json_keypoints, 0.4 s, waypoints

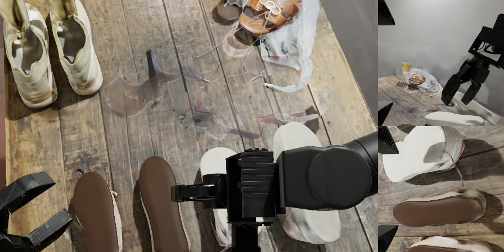R 351 21 160, 25 18 -95, 17 96 22, 104. L 373 230 299, 47 -87 -15, -25 3 -97, 108. Camera 154 94 964, 39 -9 -92, -23 -97 0
{"right": {"points": [321.7, -0.8, 274.6, 340.7, -38.7, 146.5, 361.8, 79.9, 174.1]}, "left": {"points": [316.5, 334.2, 317.3, 356.9, 232.0, 237.3, 389.0, 227.8, 361.1]}}

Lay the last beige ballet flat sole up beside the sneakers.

{"right": {"points": [333.1, -70.0, 280.3, 344.0, -96.0, 147.2, 383.6, 18.1, 189.7]}, "left": {"points": [316.3, 333.7, 317.8, 356.6, 231.5, 237.8, 388.7, 227.2, 361.2]}}
